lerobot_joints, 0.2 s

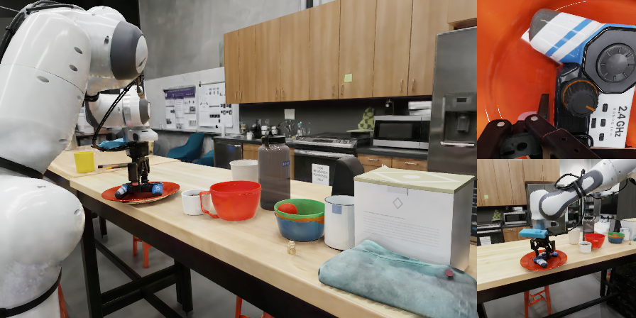R joints 3 24 33 -99 -15 119 102, 549 351 28, -1 1 -100, 87 49 0, 78. Camera -180 -481 282, 85 51 -15, 51 -86 -4
{"j1.pos": 3.4, "j2.pos": 23.6, "j3.pos": 33.4, "j4.pos": -99.1, "j5.pos": -14.6, "j6.pos": 119.2, "j7.pos": 102.2, "grip.pos": 88}

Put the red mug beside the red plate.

{"j1.pos": 3.4, "j2.pos": 23.8, "j3.pos": 33.3, "j4.pos": -98.7, "j5.pos": -14.6, "j6.pos": 119.0, "j7.pos": 101.9, "grip.pos": 88}
